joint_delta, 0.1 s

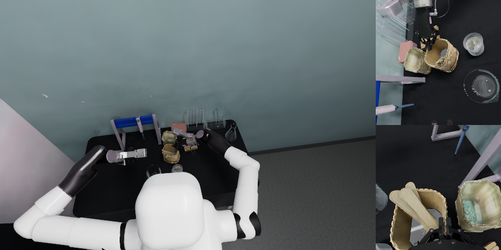R joints 73 26 -89 -59 54 15 37, 566 29 132, 24 75 -62, 96 -27 4, 3. L joints -119 78 117 -117 -27 27 -46, 437 240 267, 46 -36 -81, -88 -5 -48, 18. Camera -111 -24 1213, 62 -4 -79, -8 -100 -1

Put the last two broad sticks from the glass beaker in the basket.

R497499502501503499500497 L500500500500500500500501
